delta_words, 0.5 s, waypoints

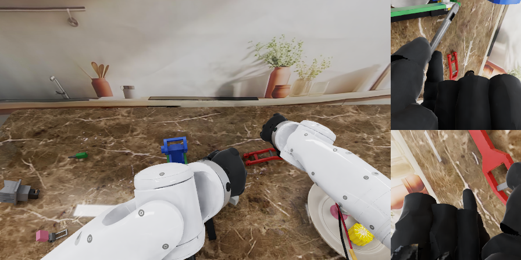R 275 550 458, 26 97 3, 9 1 -100, 50, tips -10 -115 205, 5 -178 198, -25 -133 94, -8 -135 88, 8 -125 80. L 41 448 250, -14 99 10, 62 1 78, 5, tips 3 143 193, 7 149 182, -23 131 94, -13 128 84, 4 124 76. Camera 625, 0 73 69, 100 0 0

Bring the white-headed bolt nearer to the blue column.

R right 0 tipaway 0 open 2t500500500i500500500l500500500 L right 83 down 118 away 17 cw 3 close 5t500500500i500500500
